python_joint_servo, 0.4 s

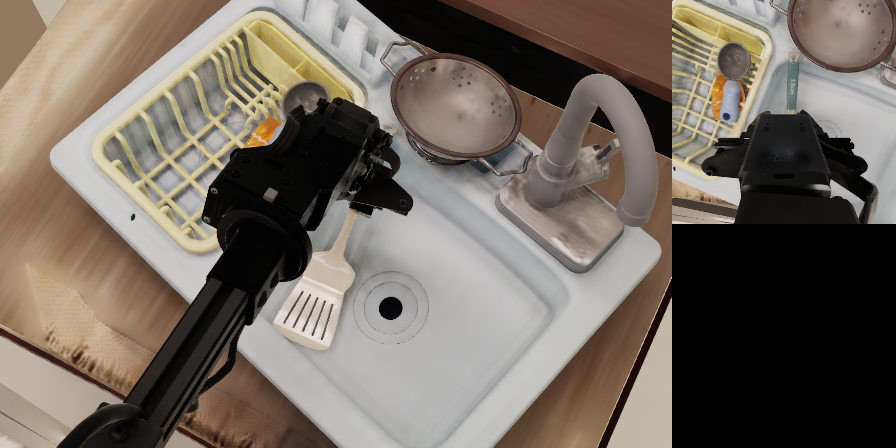R joints 3 -3 25 8 49 -6, 318 28 124, 30 8 -95, 9 -99 -6, 27. Camera 63 -97 746, 34 17 -92, 45 -89 0
arm.servo_j([0.060, -0.054, 0.438, 0.140, 0.858, -0.111])
arm.gripper.move(0.027)

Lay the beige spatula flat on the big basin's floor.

arm.servo_j([0.021, -0.021, 0.457, 0.195, 0.784, -0.177])
arm.gripper.move(0.026)
